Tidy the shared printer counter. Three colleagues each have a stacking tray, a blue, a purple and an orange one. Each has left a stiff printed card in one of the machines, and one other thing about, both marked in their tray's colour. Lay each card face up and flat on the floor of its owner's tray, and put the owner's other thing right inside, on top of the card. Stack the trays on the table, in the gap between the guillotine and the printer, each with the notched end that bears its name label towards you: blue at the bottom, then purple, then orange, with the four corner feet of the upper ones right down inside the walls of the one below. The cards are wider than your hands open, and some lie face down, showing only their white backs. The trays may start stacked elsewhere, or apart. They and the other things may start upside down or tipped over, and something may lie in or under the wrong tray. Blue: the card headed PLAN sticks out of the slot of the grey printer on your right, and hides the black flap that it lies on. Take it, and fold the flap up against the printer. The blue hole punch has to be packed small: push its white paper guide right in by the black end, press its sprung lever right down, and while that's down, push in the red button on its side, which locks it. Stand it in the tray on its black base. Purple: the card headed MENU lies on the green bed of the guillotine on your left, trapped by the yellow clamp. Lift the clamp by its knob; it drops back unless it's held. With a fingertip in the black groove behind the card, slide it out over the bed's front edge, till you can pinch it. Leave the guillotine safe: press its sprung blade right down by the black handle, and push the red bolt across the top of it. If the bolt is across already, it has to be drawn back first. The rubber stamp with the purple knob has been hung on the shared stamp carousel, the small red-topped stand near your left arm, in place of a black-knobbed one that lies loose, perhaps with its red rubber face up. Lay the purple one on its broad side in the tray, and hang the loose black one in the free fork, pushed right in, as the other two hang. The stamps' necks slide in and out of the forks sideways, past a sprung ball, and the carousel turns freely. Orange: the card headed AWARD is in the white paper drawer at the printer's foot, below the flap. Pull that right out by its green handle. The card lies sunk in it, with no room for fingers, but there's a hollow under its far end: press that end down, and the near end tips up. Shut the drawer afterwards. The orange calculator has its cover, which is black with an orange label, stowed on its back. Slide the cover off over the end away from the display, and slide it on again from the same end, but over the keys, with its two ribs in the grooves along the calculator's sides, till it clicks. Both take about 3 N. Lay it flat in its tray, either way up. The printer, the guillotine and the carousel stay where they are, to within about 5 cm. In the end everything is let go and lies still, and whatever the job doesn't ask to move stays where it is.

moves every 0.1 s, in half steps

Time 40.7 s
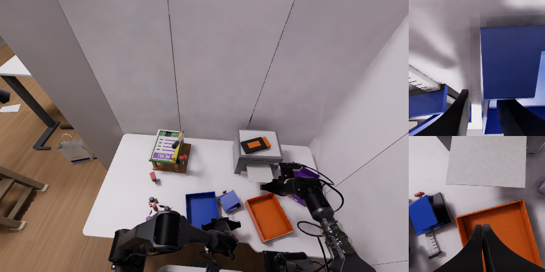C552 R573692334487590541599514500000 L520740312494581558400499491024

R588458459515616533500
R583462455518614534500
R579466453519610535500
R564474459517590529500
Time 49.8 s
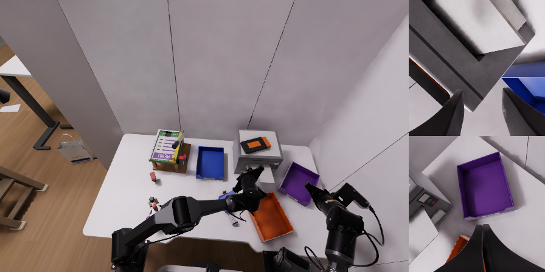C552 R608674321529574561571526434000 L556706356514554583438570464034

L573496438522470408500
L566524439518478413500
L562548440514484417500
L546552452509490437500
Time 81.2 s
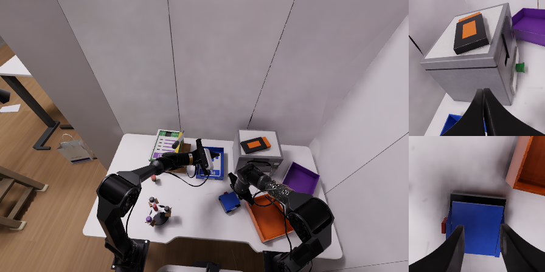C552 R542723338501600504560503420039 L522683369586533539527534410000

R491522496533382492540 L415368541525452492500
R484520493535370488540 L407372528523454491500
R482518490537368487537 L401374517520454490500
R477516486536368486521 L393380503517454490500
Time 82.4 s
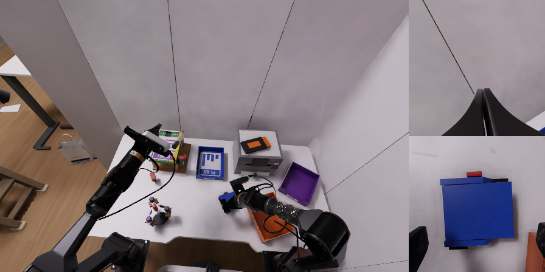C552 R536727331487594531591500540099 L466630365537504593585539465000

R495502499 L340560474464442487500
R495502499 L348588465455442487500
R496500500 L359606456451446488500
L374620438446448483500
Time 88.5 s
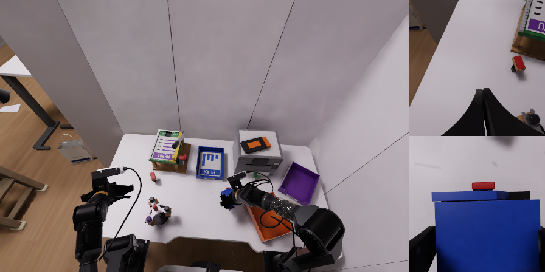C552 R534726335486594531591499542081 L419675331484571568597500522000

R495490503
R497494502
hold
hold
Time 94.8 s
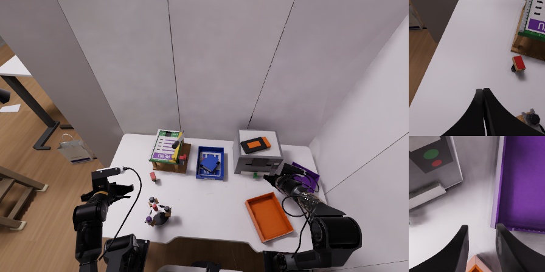C552 R596723354527587542588495453024 L419675331484571568597500522000

R565530515508534509500
R533514513508518505500
R513504513505506501500
R501496513
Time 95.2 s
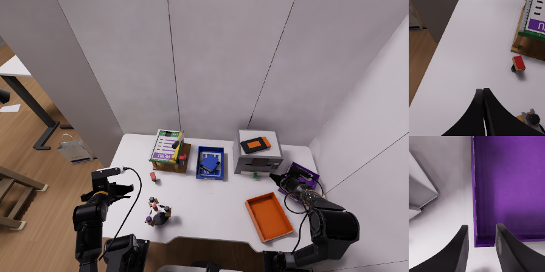C552 R602726354530586540582498442024 L419675331484571568597500522000

R499496510
R499496510
R499496510
R499498510
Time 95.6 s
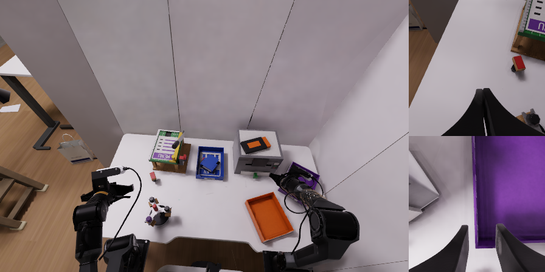C552 R602725354530586541582499443024 L419675331484571568597500522000

R500498507
R500498504
hold
hold
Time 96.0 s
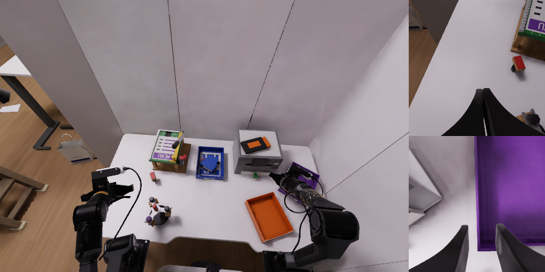C552 R602725355530586542582499443024 L419675331484571568597500522000

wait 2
R504520511
R510540520
R514552527
R515552529
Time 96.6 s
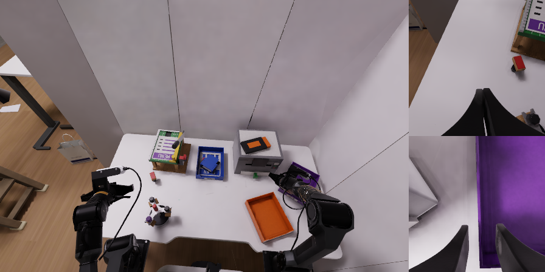C552 R604732358530586541582499443024 L419675331484571568597500522000

R513540522
R513530518
R508516509
R505506504
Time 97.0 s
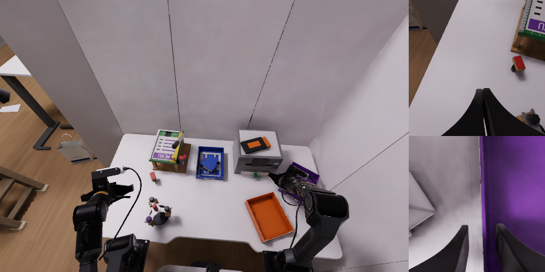C552 R605737361529586542582500443024 L419675331484571568597500522000

hold
hold
hold
R502500499500500500476
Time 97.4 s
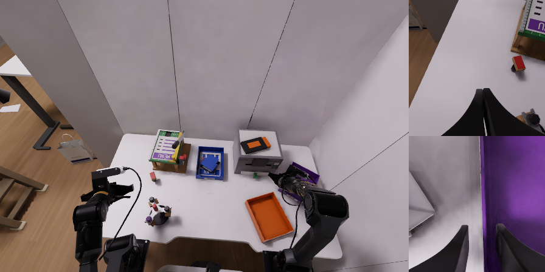C552 R605737361529586542582500443017 L419675331484571568597500522000

R502500499500500500476
R502500499500500500491
hold
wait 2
R500468500
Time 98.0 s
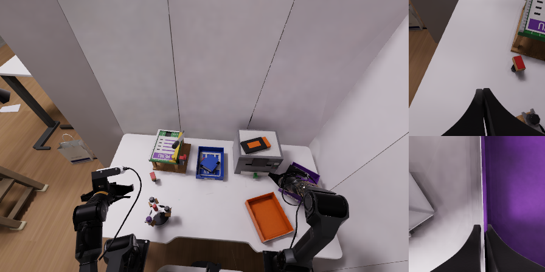C552 R605736361529586542583500444003 L419675331484571568597500522000

R499434498
R500416500
R503414501
R502442499
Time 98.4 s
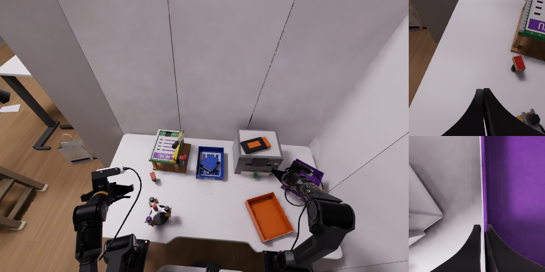C552 R605726361529586542582501442003 L419675331484571568597500522000

R500466500
R498482501
R498484504
R499484505
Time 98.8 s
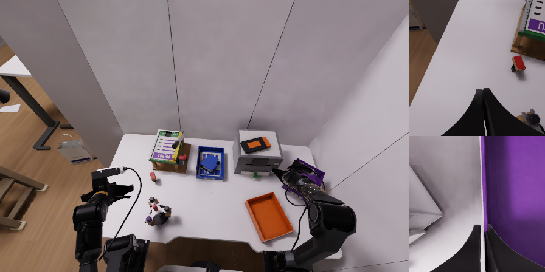C552 R606725361529587541582500442003 L419675331484571568597500522000

R499484505
R498486504
R498490504
R497496502
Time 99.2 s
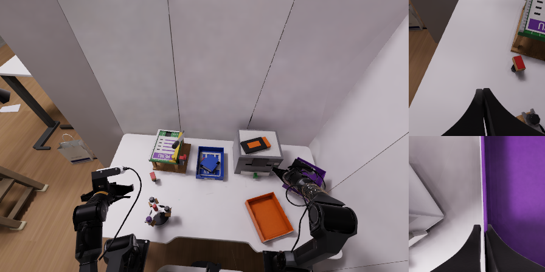C552 R606723361529586542582500443003 L419675331484571568597500522000

hold
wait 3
R486494476500496500498
R470486450500490500498
R446480409497484499498
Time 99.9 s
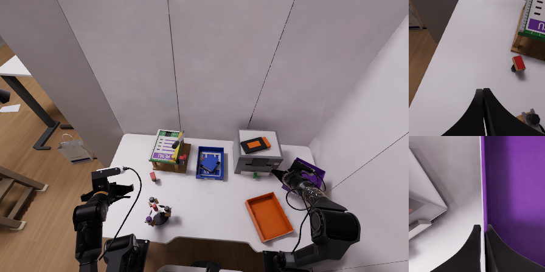C552 R604721359529585543583500445003 L419675331484571568597500522000

R427478381496480500498
R403478376496476500498
R385480382496472500498
R374486410496472500498
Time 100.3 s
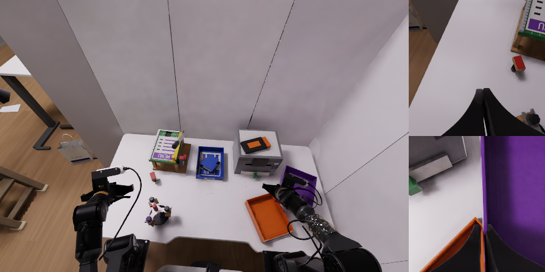C552 R588715340522585547591500458003 L419675331484571568597500522000

R368492432496474500498
R358496454497474502498
R350498466498474501498
R344496481499474498498
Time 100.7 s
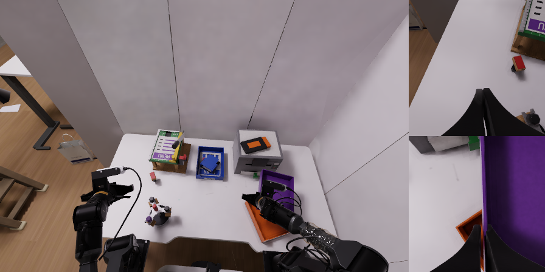C552 R559713330510586550597502477003 L419675331484571568597500522000

R339498491499474498498
R339498500500476496498
R339498507500478496498
R341500515500482496498
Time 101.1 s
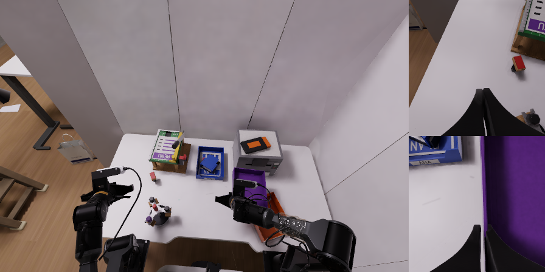C552 R529711331502586551600502492003 L419675331484571568597500522000

R343500522500484496498
R345502529500488496498
R347504536499488494498
R373508564499492494498 L526508512501518497500
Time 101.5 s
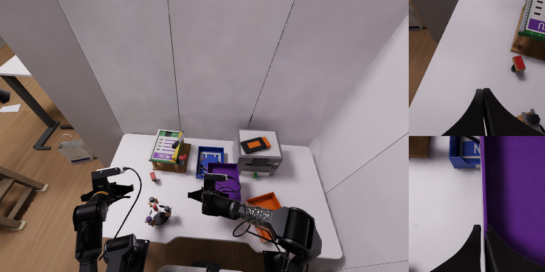C552 R501709336497585552600503500003 L419675331485572568598500521000

R400510590499494494498 L554516524500536496500
R448516615499500494498 L597524538503562493540
R488518635499506494498 L628528547507578491540
R514520645499510494498 L649524544513590490540
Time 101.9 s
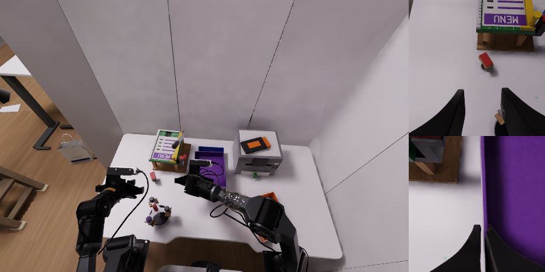C552 R489710351496585552600503502003 L432678335506572569600498494032

R524520646499510494498 L657520537519592489540
R523520628499508494498 L654514527526586489540
R518522613499506494498 L647510520530578487527
R511530573500504496498 L615506513527558491511
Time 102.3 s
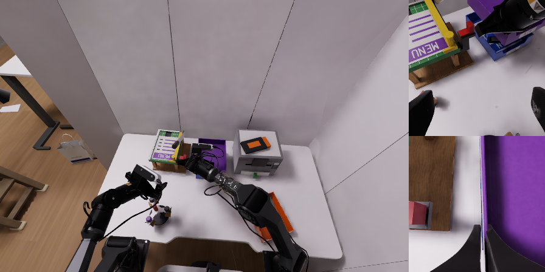C552 R492713375501585552600501496003 L462681339549561562580497440088

R505540539 L586506507523542491500
R502544515 L547504505515520494500
R494542506 L520504502507508496500
R494528506 L505504501
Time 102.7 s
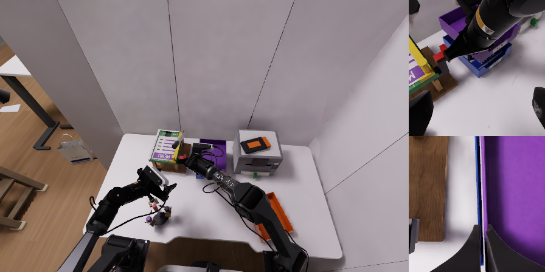C552 R493718378503586551600500494003 L470681340559554560571501430090

R497518507 L502506499
R499514505 L502506499
R500510504 L501506497
R500510504 L501506497
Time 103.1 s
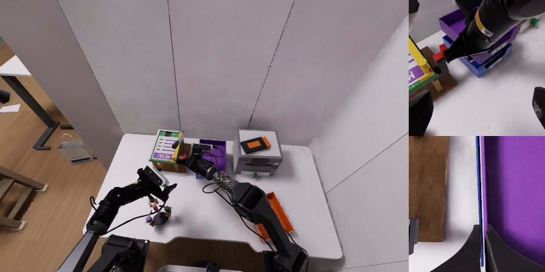C552 R492719378503586551600500494003 L470681340559554560571500430090

R500510504
R500508504
R499506503
R501504502
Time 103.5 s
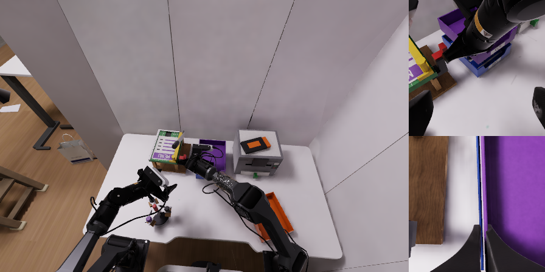C552 R492720378503586551600500495003 L470681339559554560571500430090

hold
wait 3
R497502499
R493508497
R491510496498498501498
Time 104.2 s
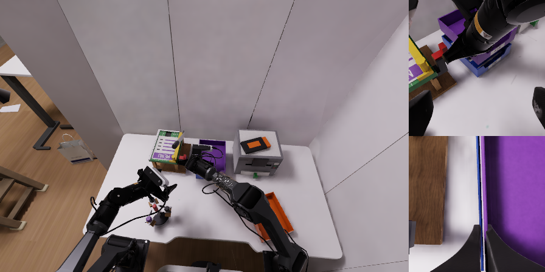C552 R492721378503586551600500495003 L470682339559555560571500430090

R488512496
R491508496
R493504497
R495500499
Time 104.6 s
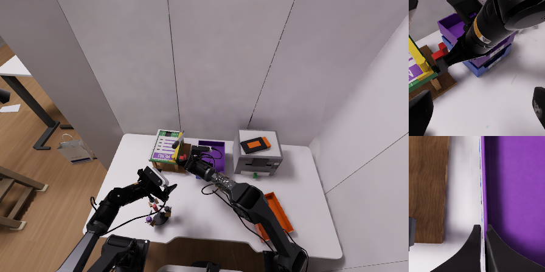C552 R491723378503586551600500495003 L470682339559555560571500430090

R495500499
R496498498
R496498498
R496498498
R497498499
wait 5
R500502500
R500504500
R500508500
R499510498502500499498
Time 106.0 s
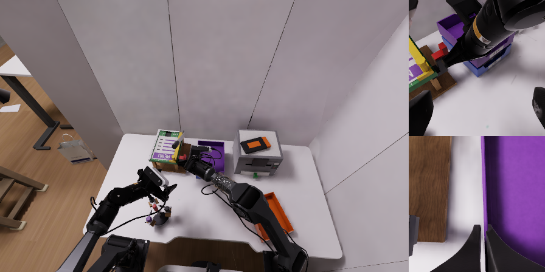C552 R491723378502586551600500496003 L470682339559555560571500430090

R499512498
R502514499
R504516500
R505514501
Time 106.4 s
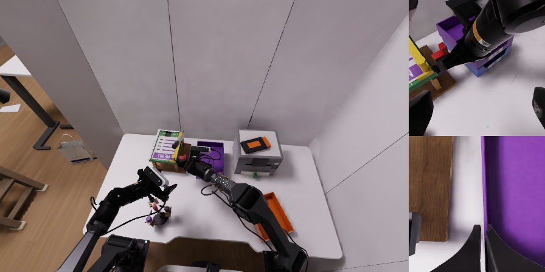C552 R490724378501586551600501496003 L470682339559555560571500430090

R505512501
R507510500
R507508500501502497514
R507506500501502497507
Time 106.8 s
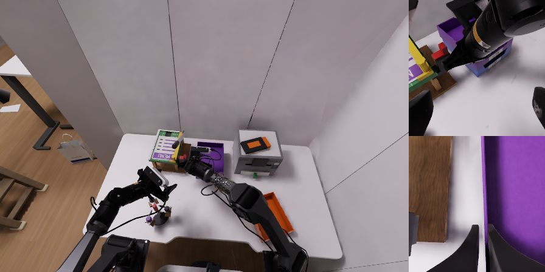C552 R490724378502586551600501496006 L470682339559555560571500430090

R504504500
R503506498
R502508496
R502506496
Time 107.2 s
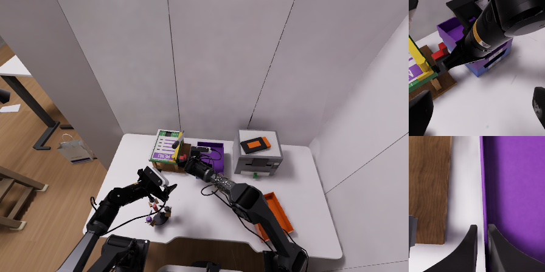C552 R490724378502585552600500496009 L470682339559555560571500430090

R501506497
R504504500
R508504502
R514504503
R516500507
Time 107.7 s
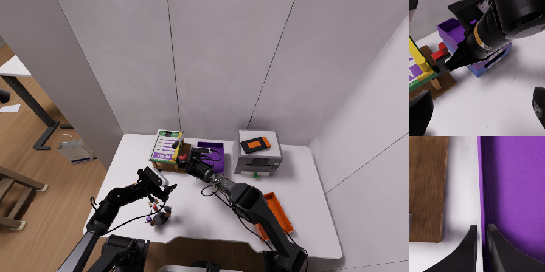C552 R491726377503586551600499496009 L470682339559555560571500430090

R516496511
R517492513
R517492513
R514492512
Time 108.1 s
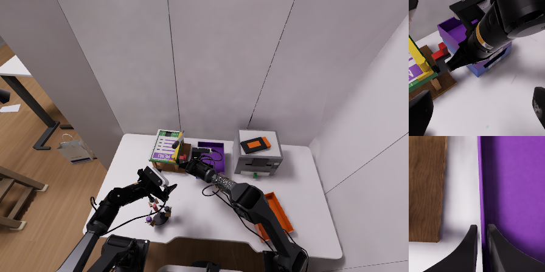C552 R492726377502586551600499497009 L470682339559555560571500430090

R513494511
R512494509
R506494510503502501515
R502494511502502499515
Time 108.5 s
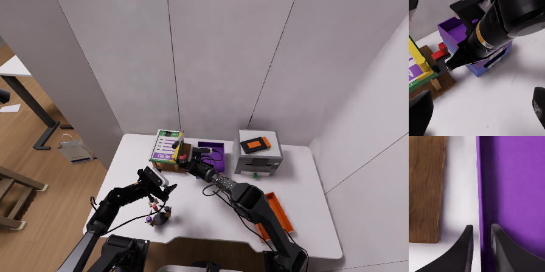C552 R492726378502586551600500497016 L470682339559555560571500430090

R501494509500502500508
R500494507
hold
R504504502
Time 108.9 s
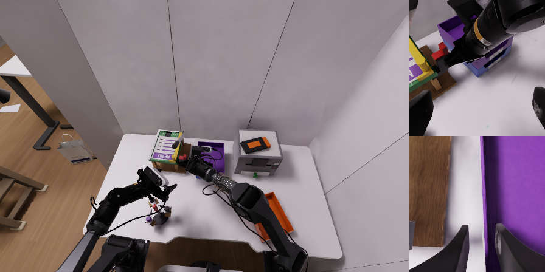C552 R491724379501585553600501497024 L470682339559555560571500430090

R504506500
R504506500
R503504501
hold
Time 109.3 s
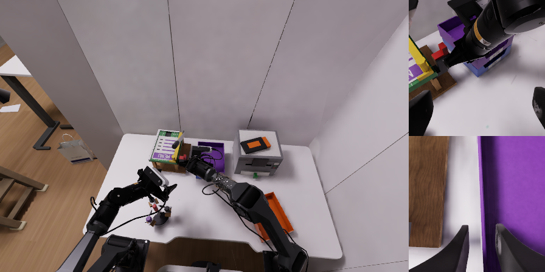C552 R492725379502585552600500496024 L470682339559555560571500430090

hold
hold
hold
R500500500501500502485
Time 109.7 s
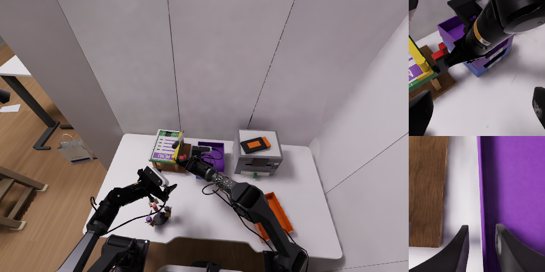C552 R492725379502586552600500496020 L470682339559555560571500430090

R500500500501500502485
R500500500500500500493
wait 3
R504500500
R508500502
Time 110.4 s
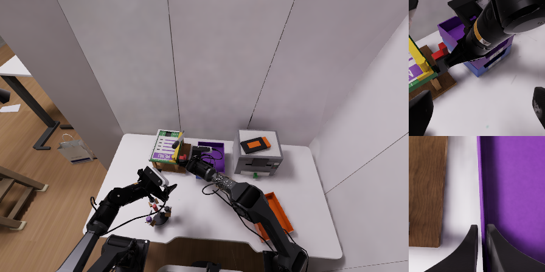C552 R492725379502586551600500496008 L470682339559555560571500430090

R511500503
R514498503
R515496505
R516494507
